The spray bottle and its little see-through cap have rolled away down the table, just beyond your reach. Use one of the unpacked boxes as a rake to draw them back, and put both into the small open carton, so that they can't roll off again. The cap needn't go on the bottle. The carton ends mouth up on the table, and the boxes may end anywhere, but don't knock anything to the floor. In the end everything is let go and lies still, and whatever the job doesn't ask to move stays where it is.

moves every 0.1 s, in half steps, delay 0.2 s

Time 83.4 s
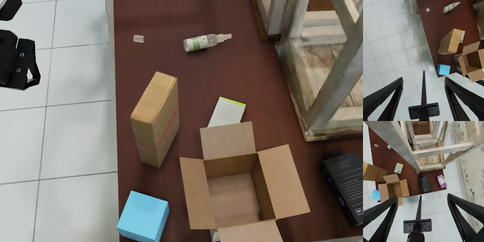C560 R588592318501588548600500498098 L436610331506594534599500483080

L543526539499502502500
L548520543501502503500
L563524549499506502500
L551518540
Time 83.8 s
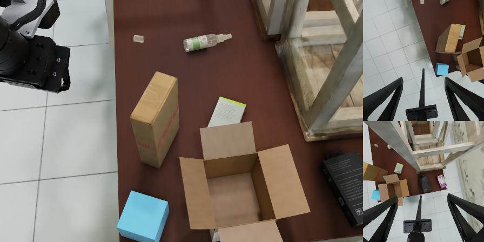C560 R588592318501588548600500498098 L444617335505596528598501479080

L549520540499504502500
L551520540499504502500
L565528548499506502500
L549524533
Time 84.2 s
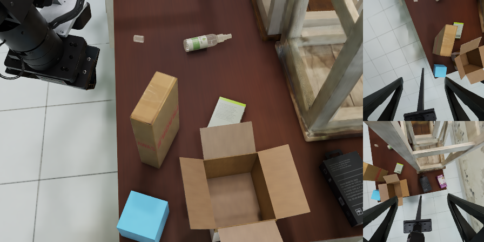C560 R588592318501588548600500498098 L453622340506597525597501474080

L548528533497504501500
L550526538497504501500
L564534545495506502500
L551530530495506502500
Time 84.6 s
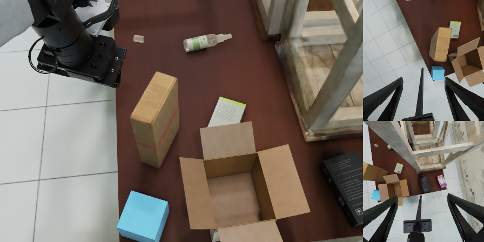C560 R588592318501588548600500498098 L461628345506597522596500470080

L545540521492506504500
L542542518490506503500
L550546525490506503500
L542544513490506503500
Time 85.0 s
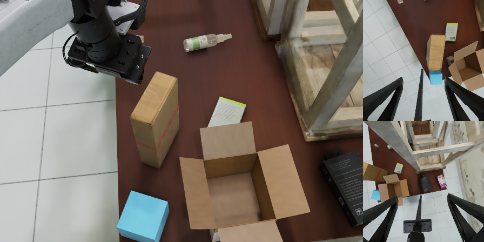C560 R588592318501588548600500498098 L470634351507598520594501466080

L533544504490504505500
L526536503490502503500
L525532507493502502500
L522532504491502501500
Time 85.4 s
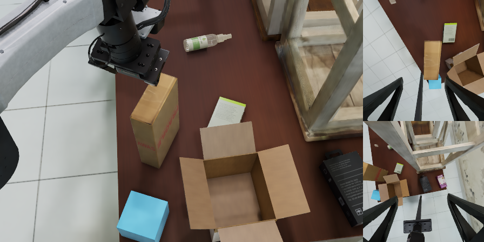C560 R588592318501588548600500498098 L476641354506598518593501463080

L517530500491502501500
L517524500493502502500
L516522497493502502500
L517522496493502502500
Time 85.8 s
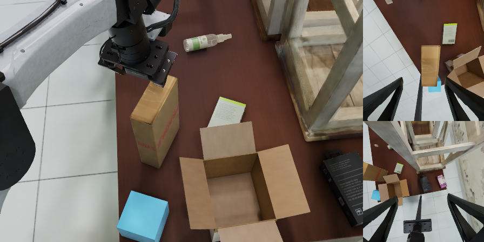C560 R588592318501588548600500498098 L479645356506598516593501463080

L516522497493502502500
L514522497493502502500
L510518495493502502500
L507514492493502502500
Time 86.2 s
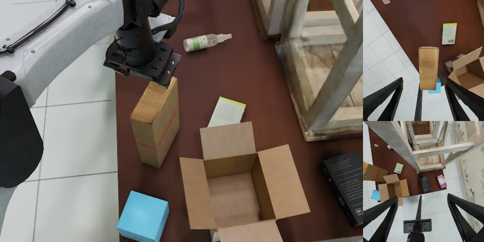C560 R588592318501588548600500498098 L481647357506599516592501462080

L507510492494502500500
L505508491494502500500
L505508491494502500500
L505508491494502500500
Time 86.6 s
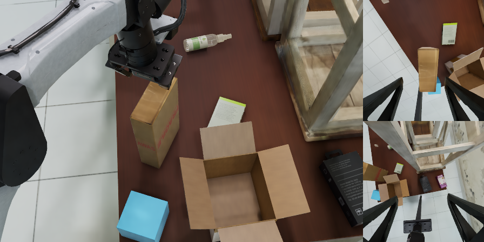C560 R588592318501588548600500498098 L481648357505599516592501461080

L503508491493500502500
L500506489
L498502493
L496500494
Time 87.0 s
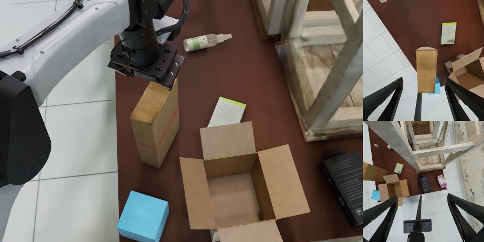C560 R588592318501588548600500498098 L482649357505599514592500461080

hold
hold
hold
hold
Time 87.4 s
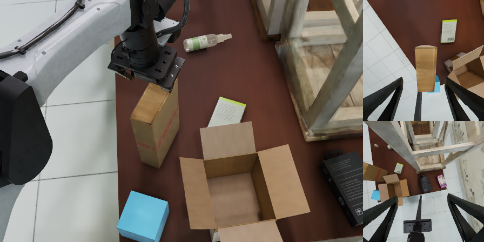C560 R588592318501588548600500498098 L482649356505599512592500461080

L502516505
L505532508497500501500
L510556514493500502500
L514572520492500504500
L512568519492500504500
L508542512
L507526509497500501500
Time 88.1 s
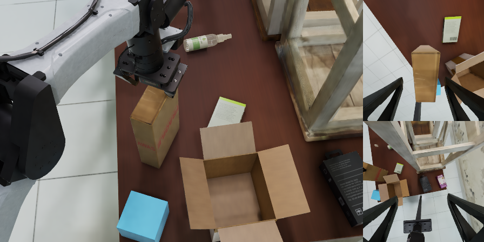C560 R588592318501588548600500498098 L483659358503600508592500461080

L505520508497500501500
L505524508
L504530501493500502500
L501528498493500502500
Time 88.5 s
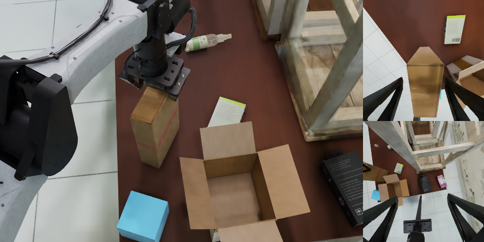C560 R588592318501588548600500498098 L484662360503600508592500461080

L502524501
L500520500495500502500
L501520503
L501520503
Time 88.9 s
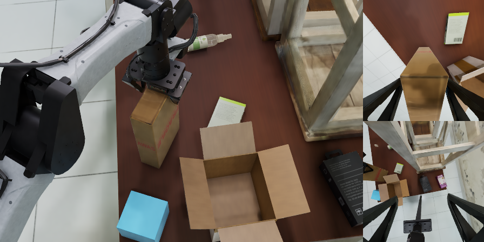C560 R588592318501588548600500498098 L485666361502600505592500461080

L498516495
L498510495
L499504497
L499504497
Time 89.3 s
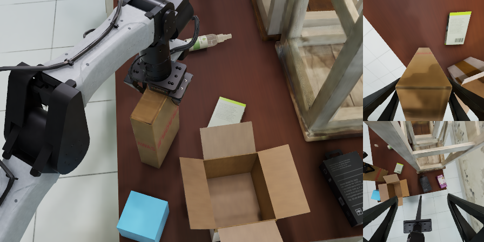C560 R588592318501588548600500498098 L485668361502600505592500461080

L499504497
L497506497
L499506497
L499506497
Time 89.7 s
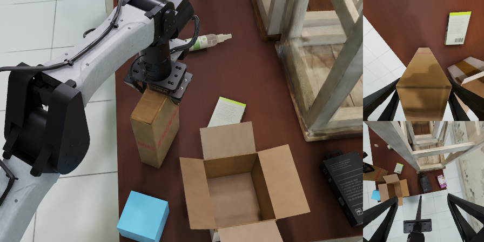C560 R588592318501588548600500498098 L485668361502600504592500461080

L499504497
hold
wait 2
L501500498500500500460
L500500500500500500460
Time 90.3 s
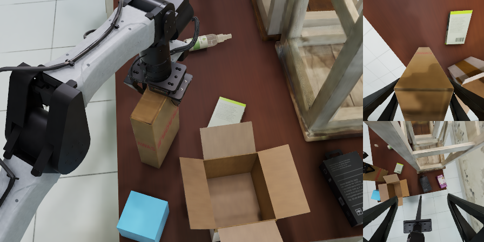C560 R588592318501588548600500498098 L485669361501600504592500461080

L501500498500500500460
L498500499499500502460
L498500499500500500460
L498500499500500500460
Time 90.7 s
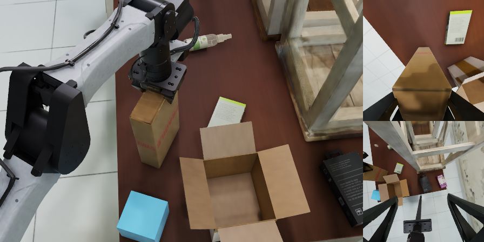C560 R588592318501588548600500498098 L485669361502600504592500461045

L498500499500500500460
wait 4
L498472499504500500490
L498446499510498497490
L499416502517498494490
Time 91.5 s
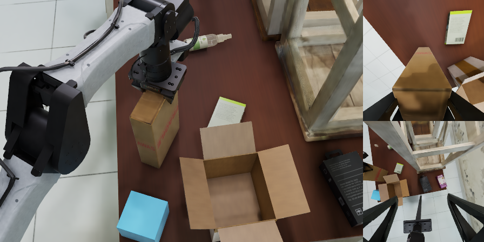C560 R588592318501588548600500498098 L485669361502600504592500461045

L502388507522498491490
L512370536540498483490
L524356567558498475490
L526370567556498476490
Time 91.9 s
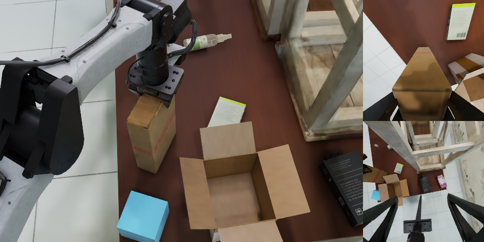C560 R588592318501588548600500498098 L484667358501600503592500462045

L533380589563498474490
L537394606570498473490
L537400612575496470490
L531398599567496476490
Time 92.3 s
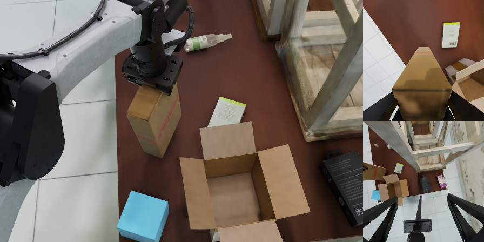C560 R588592318501588548600500498098 L485661362508598518592499462045

L528386590558498477490
L526376580550498480490
L528370590560498476490
L526376580555498478490
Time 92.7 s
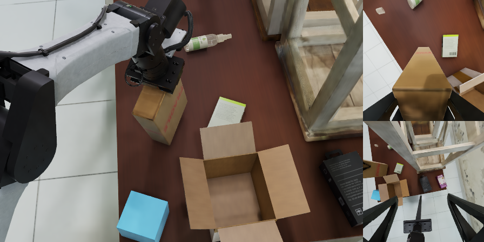C560 R588592318501588548600500498098 L487663366512595528593499462045

L521378574552498481490
L528376591562498476490
L525376586560498477490
L524376579555498480490
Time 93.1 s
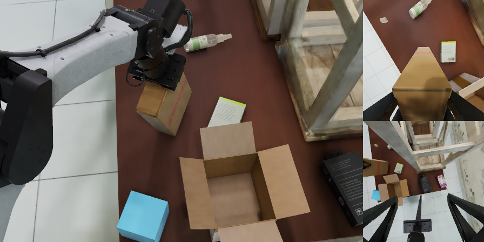C560 R588592318501588548600500498098 L488663369516592536593499462045

L523372577549498482490
L520374572547498483490
L525378588557498479490
L522380583556498480490
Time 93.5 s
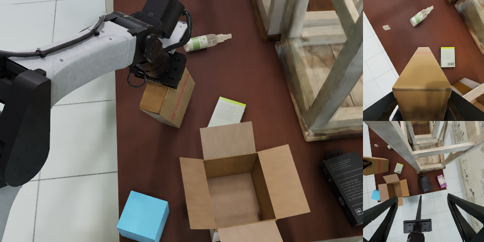C560 R588592318501588548600500498098 L489662372518589541593498463046

L528388598567498476490
L530398609574496472490
L527396600567496474490
L529398611573496472490
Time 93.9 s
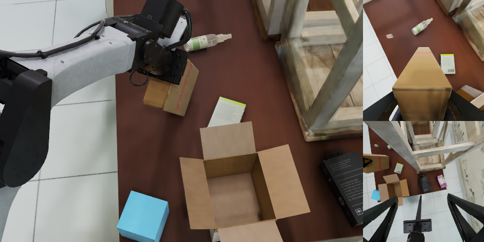C560 R588592318501588548600500498098 L491663377522583552593499463046

L531406623580496468490
L535430630585496466490
L532458631585496466490
L530482626585494468490
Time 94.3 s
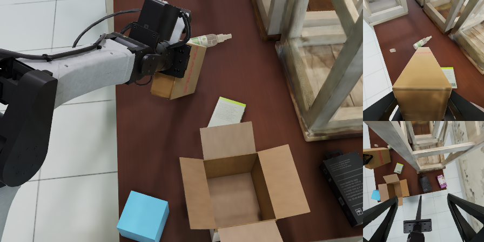C560 R588592318501588548600500498098 L495659387529566569593498463046

L527482617582494469490
L522444600574494472490
L517440592567494474490
L510438581562494476460
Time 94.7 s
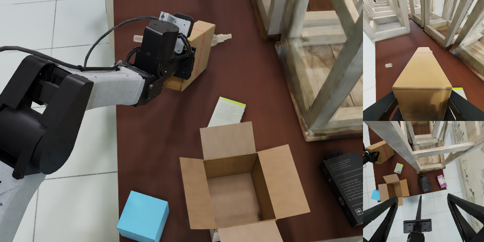C560 R588592318501588548600500498098 L499670398534548581593497463046

L509438580562494476460
L504438570557494479460
L499426553549494482490
L498422546545494483490
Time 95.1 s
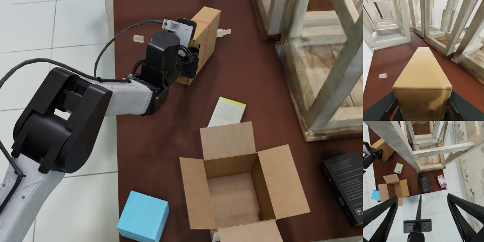C560 R588592318501588548600500498098 L502674406536532587593497463045

L497422544545494483490
L498424544545494483490
L497422544545494483490
L495422541545494483490
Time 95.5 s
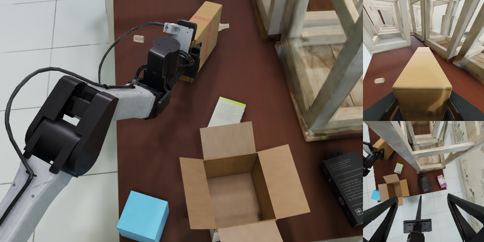C560 R588592318501588548600500498098 L503677410537525590593497463045

L494422540545494483490
L493420536543494482490
L491416531540494483490
L490412526537494486490
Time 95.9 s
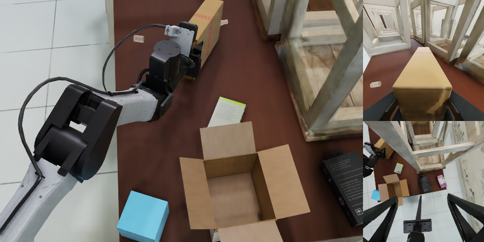C560 R588592318501588548600500498098 L504679412537519591593497463045

L489410524535494485490
L490410522535494485490
L490410522535494485490
L490410522535494485490
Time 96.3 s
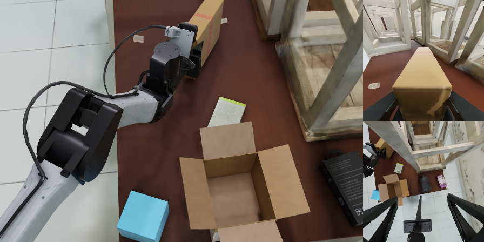C560 R588592318501588548600500498098 L504680413537518591593497463045

L490410520535496487490
L492412516533496487490
L498418512528498487490
L502432505524500488490
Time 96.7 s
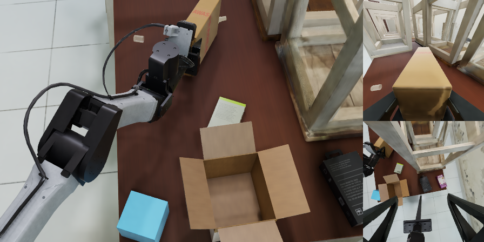C560 R588592318501588548600500498098 L502677415535514592593498465045

L506448500519502490490
L507460498514502492490
L508472496510502495490
L508480496506502496490
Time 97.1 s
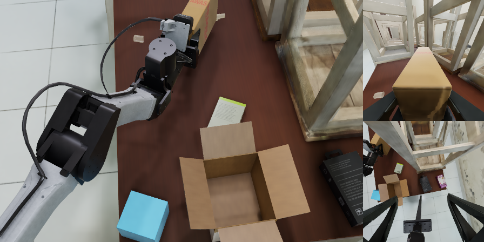C560 R588592318501588548600500498098 L502671416535505594594497465046

L507488498
L505496498
hold
hold
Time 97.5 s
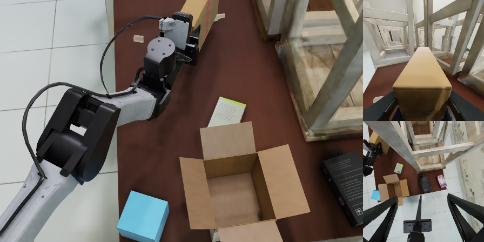C560 R588592318501588548600500498098 L502669416535502594594497465046

hold
L488502508
L475502516
L457504529
L438508541
L446512535
L453546527495502502490
L470580517490506505490
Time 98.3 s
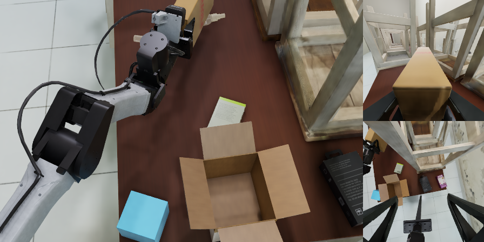C560 R588592318501588548600500498098 L495663422533496594594496467046

L487590506487508506490
L503598497483510506490
L508590495483508506490
L510576495487508506490
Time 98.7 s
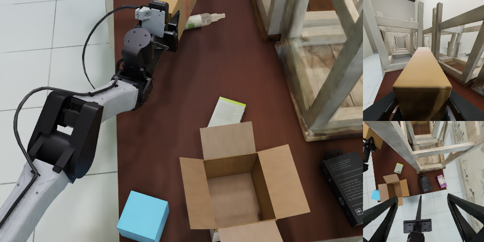C560 R588592318501588548600500498098 L489668425532495595595496467046

L508566495488506504490
L508562496488506504490
L508560496487504506490
L508562496487504506490
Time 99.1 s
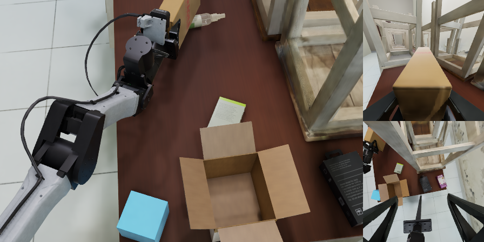C560 R588592318501588548600500498098 L489672425533496594594496466046

L507566494485504505490
L504564495485504505490
L504564495485504507490
L504562495485504505490
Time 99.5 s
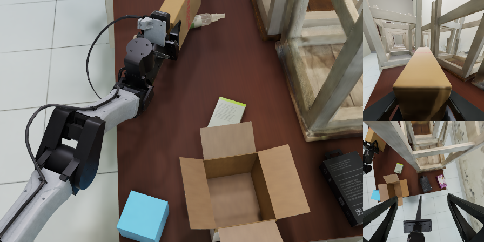C560 R588592318501588548600500498098 L489674425534495594594496466046

L505554493487504506490
L505552493487504506490
L505550493487504506490
L504550495487504506490
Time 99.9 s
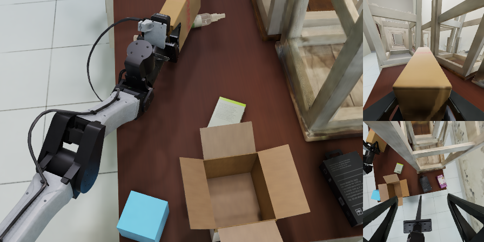C560 R588592318501588548600500498098 L489675425534495594594496466046

L505550493485504505490
L505550493487504506490
L505548493487504506490
L502544494488504504490
L502536494490502503490
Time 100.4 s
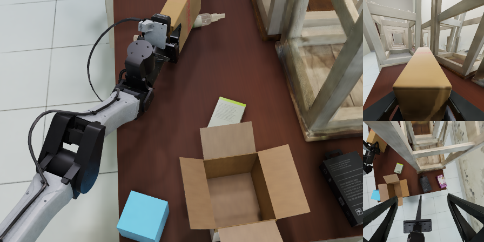C560 R588592318501588548600500498098 L490677425534497594594497465046

L499524497495500502490
L501522496
L499522497
L499522497
L499520497
L499520497
L499520497
L498518499
L499518497
L498518499
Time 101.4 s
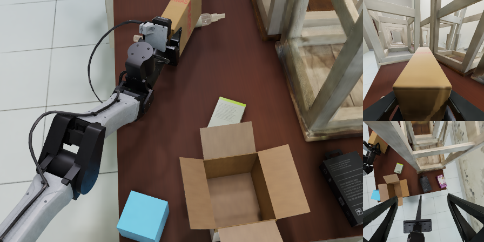C560 R588592318501588548600500498098 L490679424535499594594497465046

L500518500495500502490
L500516500495500502490
L500516500495500502490
L500514500493500502490
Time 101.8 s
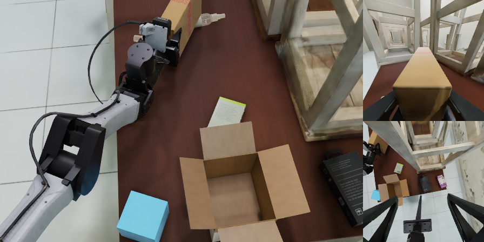C560 R588592318501588548600500498098 L490679424535498594594497465046

L500514500493500502490
L500514500493500502490
L494512498493500502490
L489510494491500501490
L483502494491500501490
L481490493491500501490
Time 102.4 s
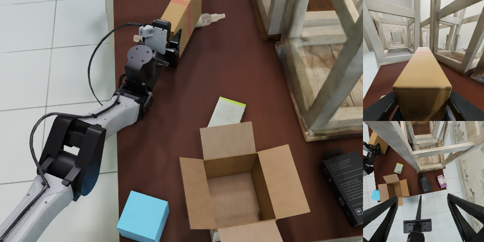C560 R588592318501588548600500498098 L489681423535498593593497465047

L469482493490500498490
L456476492491498497490
L443472492491496497490
L434470493491494495490
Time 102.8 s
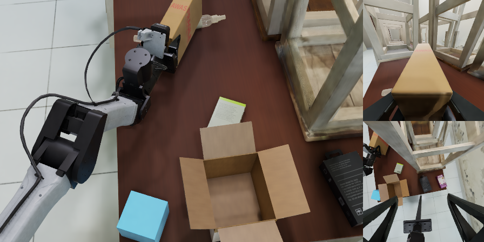C560 R588592318501588548600500498098 L489681419538503592592496462047

L426470494489492494490
L420462498492490493490
L423456501494488493490
L427452502496486492490
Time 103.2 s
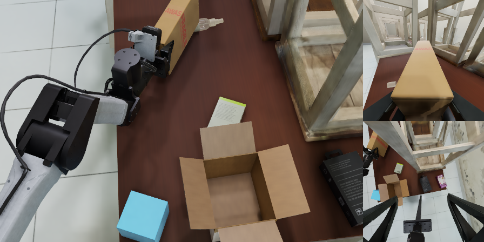C560 R588592318501588548600500498098 L484682415541509591591494459046

L440438507498486493490
L453422512503488493490
L463396518505488493490
L469372520507488494490
